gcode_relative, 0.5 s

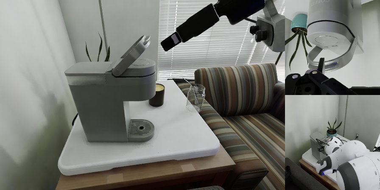R 525 217 377, 75 31 -58, -38 92 -1, 88. Camera 315 481 442, 65 -55 -52, -66 -75 -3

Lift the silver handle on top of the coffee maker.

G91 G1 X0.0 Y0.0 Z-0.4
